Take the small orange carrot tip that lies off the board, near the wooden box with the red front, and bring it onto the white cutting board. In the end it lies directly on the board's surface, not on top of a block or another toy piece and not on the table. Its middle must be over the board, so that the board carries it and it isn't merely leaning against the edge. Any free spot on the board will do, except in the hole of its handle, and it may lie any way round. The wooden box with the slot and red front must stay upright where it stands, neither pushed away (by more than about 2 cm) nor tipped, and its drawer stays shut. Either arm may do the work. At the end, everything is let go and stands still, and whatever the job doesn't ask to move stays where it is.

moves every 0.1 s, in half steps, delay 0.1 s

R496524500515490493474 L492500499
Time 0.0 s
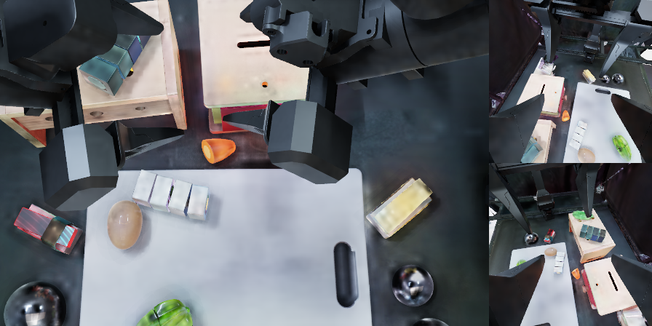C575 R500599295425565511514499599087 L488597291578560516522498402086

R494548500527482488474 L484500497
R488578497542470479487 L468500492
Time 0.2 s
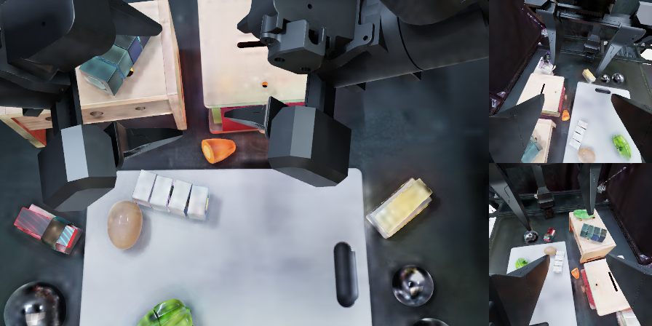C575 R499604295427567512507491599052 L487598291578561516522498402086

R486592495550462471508 L458500491
R484600493552456465500 L447500488
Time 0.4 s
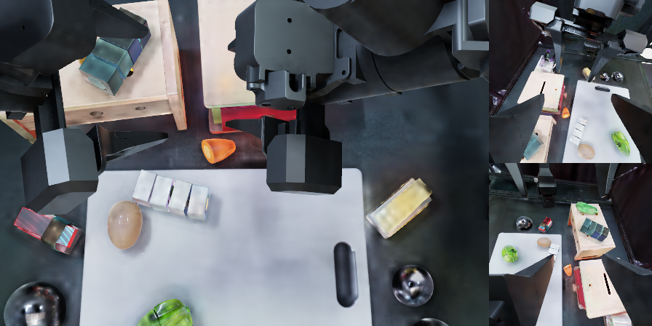C575 R498613294432572514493475597060 L483597290578560516522498402086

R484598493550456465500 L441500488
R486594493547456463500 L443500488
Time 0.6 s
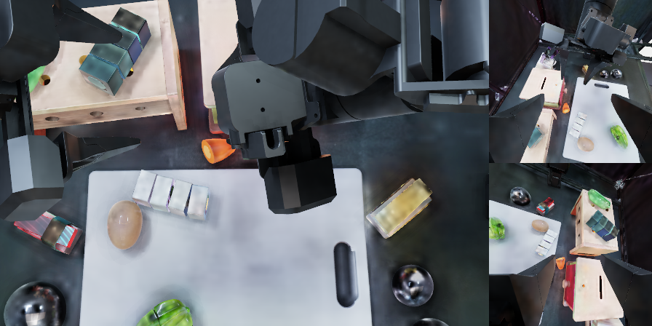C575 R497623294439577517474460588058 L477597289578560516522498402086

R488590495543456461500 L449500491
R488586495541456457500 L464498494
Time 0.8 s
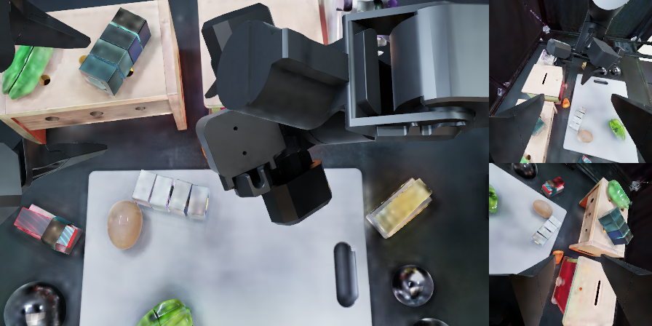C575 R496632293446582520456453576058 L471597288578560516522498402086

R490584497539456455500 L476498494
R490576499537456452500 L488500497
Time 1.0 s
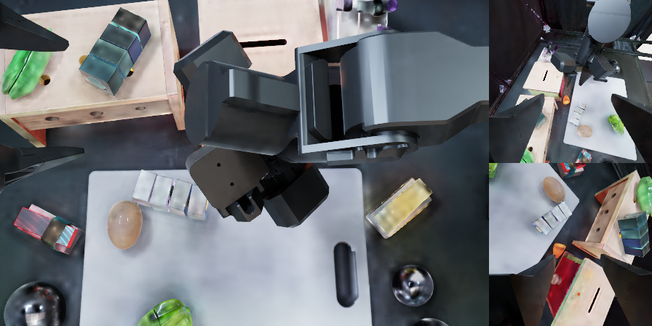C575 R495641293457587523437452561058 L469597287578560516522498402086

R492574503533454452500 L496500498
R492568505529454450500
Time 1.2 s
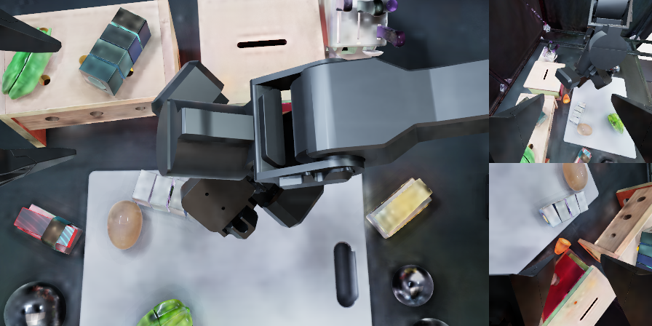C575 R495649293468590528421458545058 L468597287578560516522498402086

R493564510528456448500
R495552512523462451500
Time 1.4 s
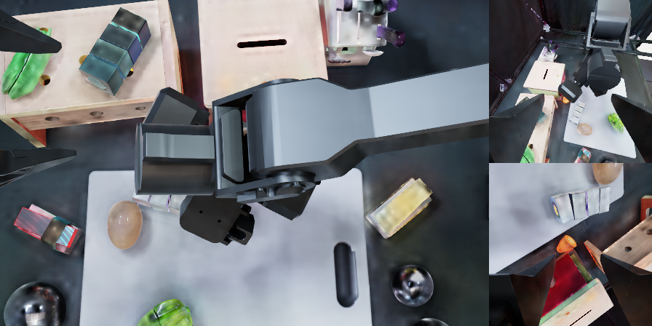C575 R495655294480593532409470528058 L468597287578560516522498402086

R497542512519468457500
R499528510512476469500
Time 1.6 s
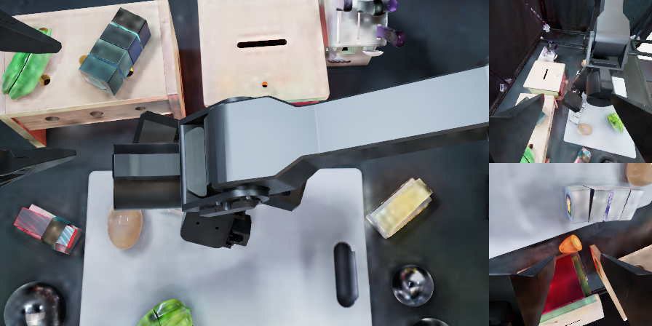C575 R495660296490593536403484515058 L468597287578560516522498402086

R499520508510484477500
R500510504505492488500
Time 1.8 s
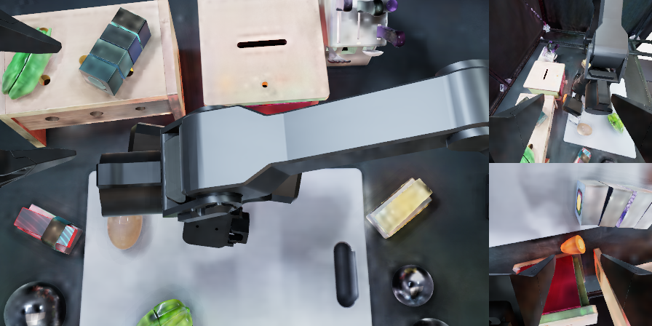C575 R495662296496592538401492509058 L468597287578560516522498402086

hold
hold
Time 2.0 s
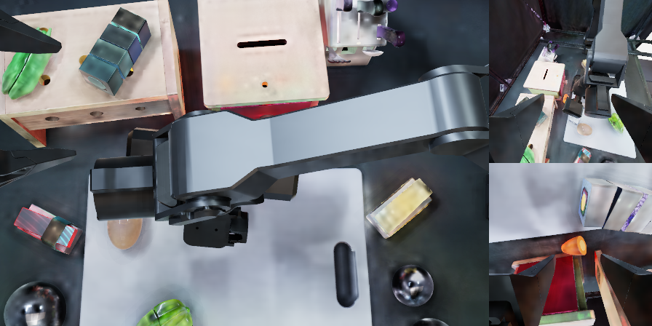C575 R495662297497592539401493508058 L468597287578560516522498402086

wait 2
R501512510
R503524518
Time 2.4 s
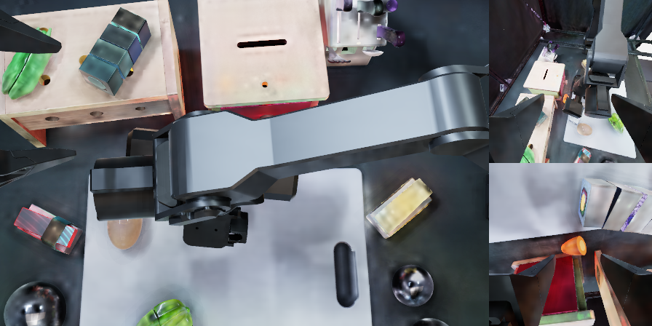C575 R495663297497592539401493508058 L468597287578560516522498402086

R505536522
R503540522
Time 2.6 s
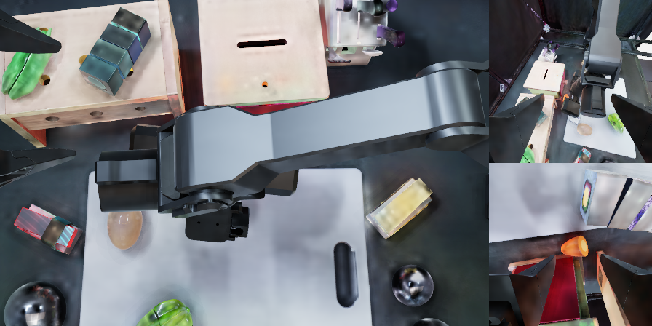C575 R495666300497592539401493508058 L468597287578560516522498402086

R501536518
R499530514
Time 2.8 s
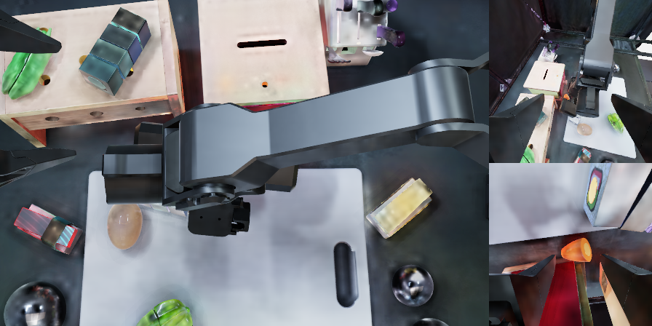C575 R496670301497592539401493508058 L468597287578560516522498402086

R499520510
R500514504
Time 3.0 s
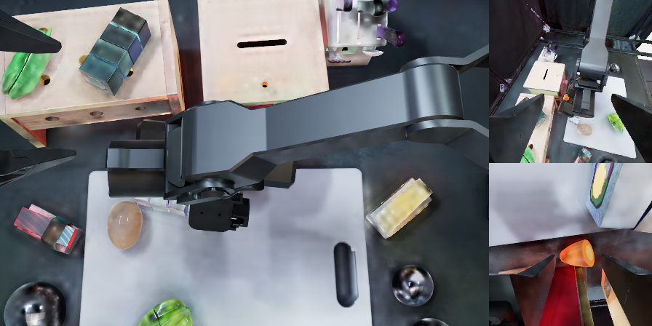C575 R495672302497592539401493508058 L468597287578560516522498402086

R500506502
hold
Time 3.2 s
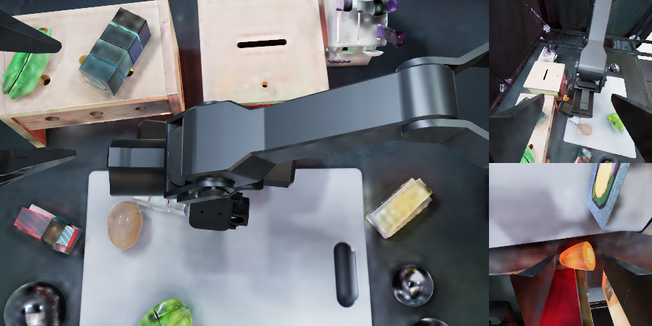C575 R495673303497592539401493508058 L468597287578560516522498402086

hold
hold
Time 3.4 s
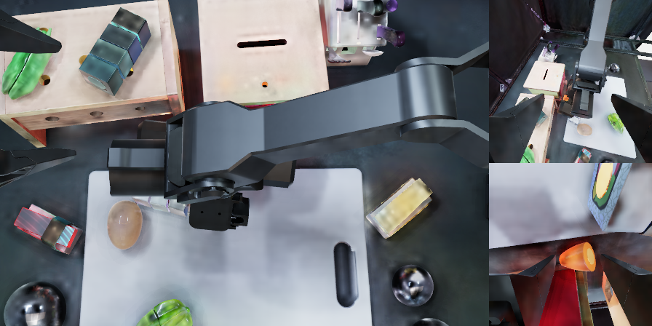C575 R495673303497592539401493508058 L468597287578560516522498402086

R502500500500500498460
R502500500500500498460
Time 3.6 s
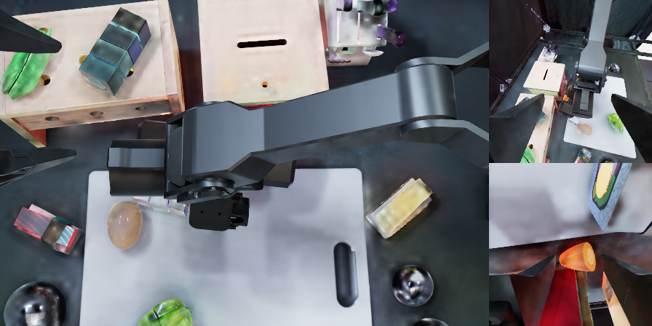C575 R496673303497592539401493508045 L468597287578560516522498402086

R498500500500500500460
R498500500500500500463
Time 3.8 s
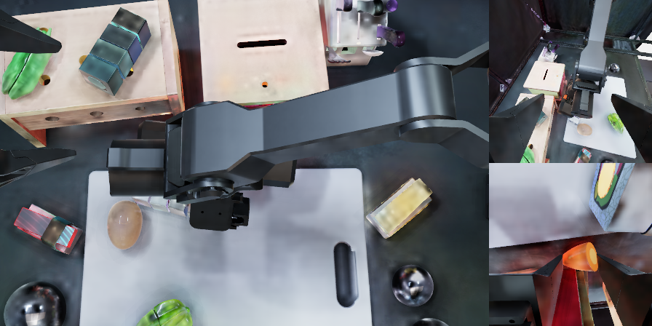C575 R496673303497592539401494508038 L468597287578560516522498402086

R500500500500500500464
R500500500500500500464
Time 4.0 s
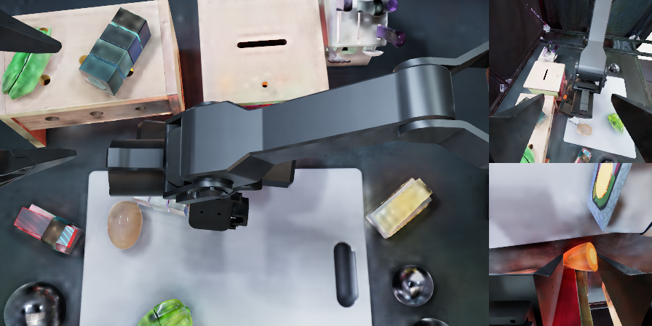C575 R495673303497592539401494508038 L468597287578560516522498402086

R502492496
R504480494500498500490
R509466483500494500490
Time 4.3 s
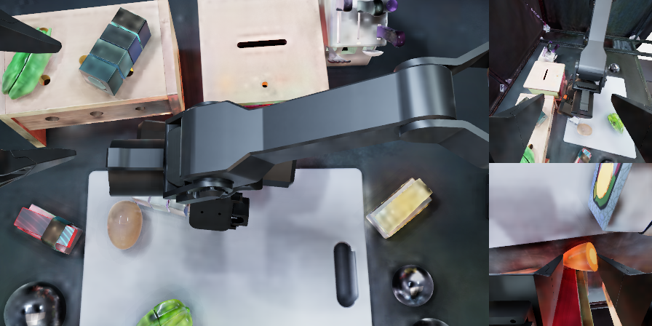C575 R496671302497592539400494507038 L468597287578560516522498402086

R514460473500490500490
R518464463500488500490
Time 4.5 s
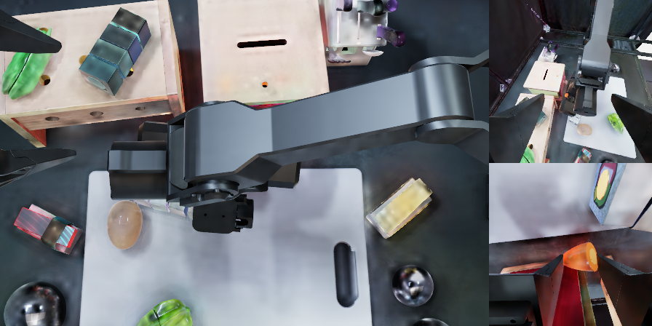C575 R497667300496592539400494504037 L468597287578560516522498402086

R521470459500488500490
R521480461500488500490
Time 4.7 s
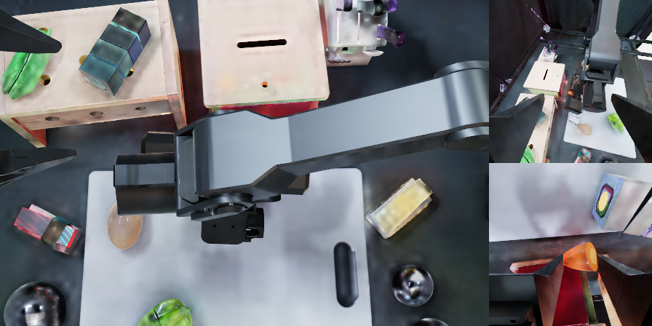C575 R499664296494592539400494500037 L468597287578560516522498402086

R518488465500488500490
R509494481500494500490
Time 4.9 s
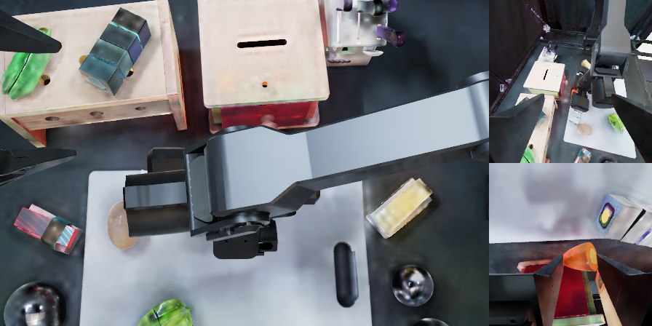C575 R501663292493592539400494495037 L468597287578560516522498402086

R502498494
hold
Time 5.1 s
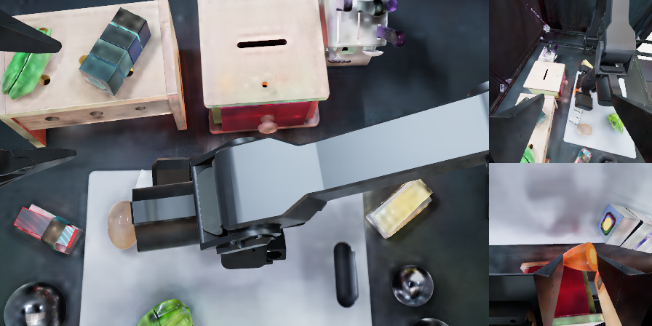C575 R501662291492592538400494494037 L468597287578560516522498402086

hold
hold
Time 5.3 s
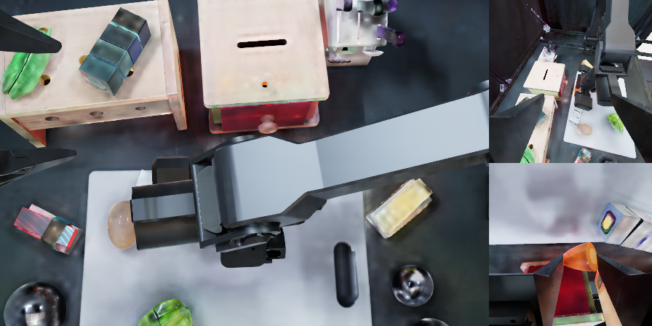C575 R501662291492592538400494495037 L468597287578560516522498402086

hold
R509502483500494500490
R516504465500488500490
R523512453500484500490
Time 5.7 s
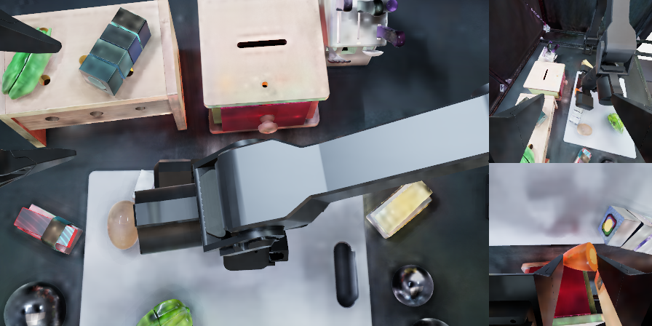C575 R503663288491592538401494491037 L468597287578560516522498402086

R525518454500482500490
R520528465500486500490
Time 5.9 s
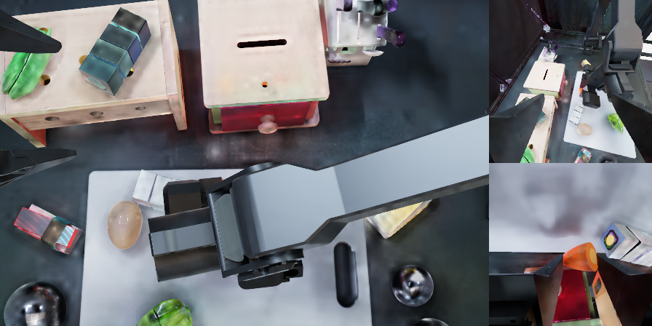C575 R505665284488592538401494485037 L468597287578560516522498402086

R514534475500490500490
R507528488
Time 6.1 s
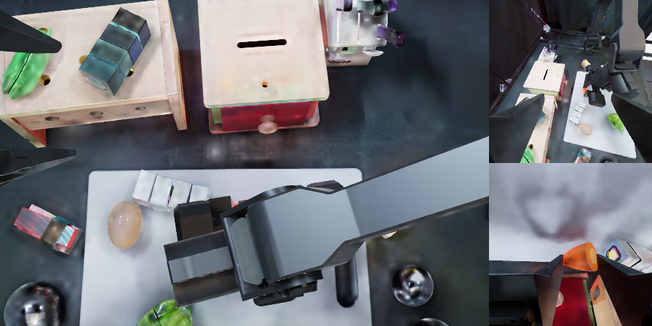C575 R507668281487592537402493482037 L468597287578560516522498402086

R504522494
R500514498
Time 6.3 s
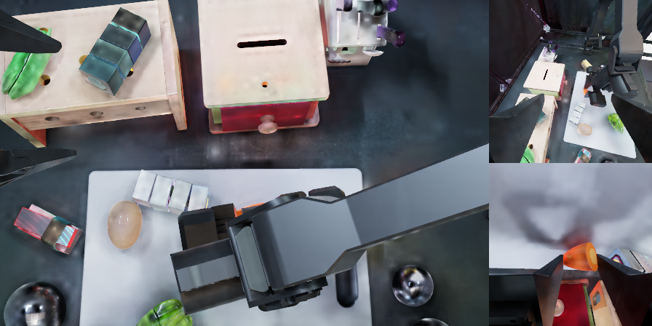C575 R507670280486592537402493480037 L468597287578560516522498402086

R500510500
hold
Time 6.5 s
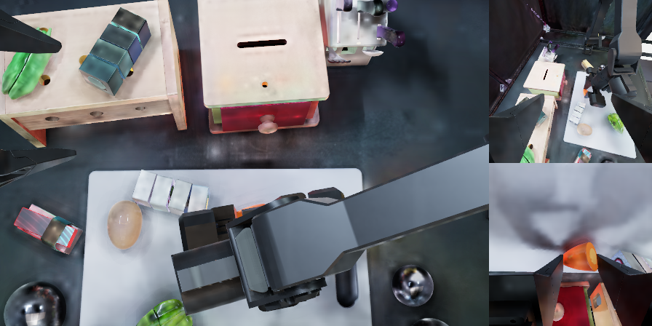C575 R507671280486592537402493480037 L468597287578560516522498402086

hold
hold
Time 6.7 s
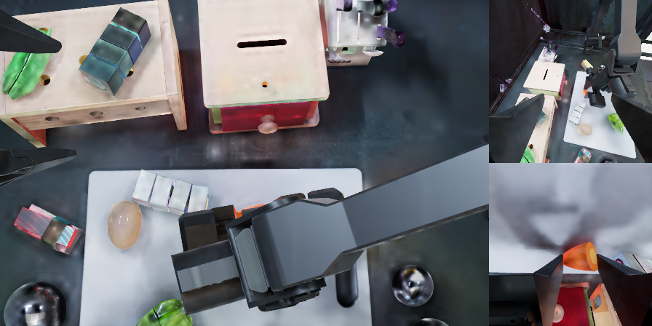C575 R507671280487592537402493480037 L468597287578560516522498402086

hold
R502500500500500500523
R502500500500500500523
R500500500500500500522
